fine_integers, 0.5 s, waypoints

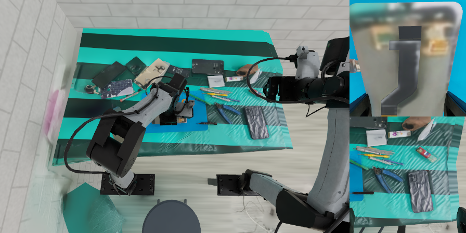R 276 -269 309, 44 2 -90, 1 -100 -2, 98. L 282 72 32, 4 -2 -100, -100 -3 -4, 69. Camera 29 49 824, 30 0 -95, 1 -100 1
27557,-26886,30901,-30392,-129,-7082,9820,28217,7203,3249,-22471,21735,-612,6906

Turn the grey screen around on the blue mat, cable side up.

27552,-26881,30901,-30390,-131,-7079,9820,27240,7801,1665,-22574,21835,228,5926
